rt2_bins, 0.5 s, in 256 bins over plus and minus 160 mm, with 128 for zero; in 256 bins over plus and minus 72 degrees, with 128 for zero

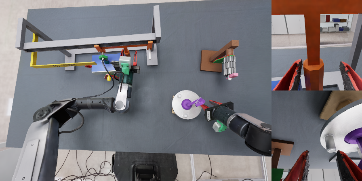R 328 -279 144, 44 18 -88, -27 96 6, 35. L 548 52 196, 99 -13 -6, -13 -99 -3, 50. Camera 304 -8 717, 15 7 -99, -2 -100 -7

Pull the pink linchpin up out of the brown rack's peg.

0 182 67 185 131 92 87 162 128 128 128 128 128 128 124
